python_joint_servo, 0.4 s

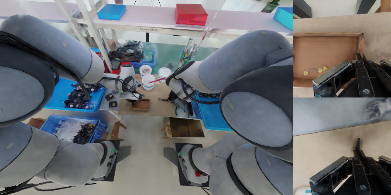R joints 55 16 -39 -146 66 150 -126, 424 -180 27, 3 31 -95, -99 12 0, 8. L joints -10 12 -11 -141 -6 137 -14, 371 139 41, -30 -1 -95, 4 100 -2, 4. Camera 66 4 710, 48 2 -87, 4 -100 -1
right.servo_j([0.958, 0.276, -0.683, -2.552, 1.147, 2.623, -2.206])
right.gripper.move(0.008)
left.servo_j([-0.174, 0.218, -0.191, -2.454, -0.103, 2.394, -0.239])
left.gripper.move(0.004)

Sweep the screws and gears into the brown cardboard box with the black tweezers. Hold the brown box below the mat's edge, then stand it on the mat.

right.servo_j([0.959, 0.290, -0.682, -2.545, 1.153, 2.620, -2.210])
right.gripper.move(0.000)
left.servo_j([-0.169, 0.248, -0.174, -2.421, -0.060, 2.383, -0.229])
left.gripper.move(0.000)
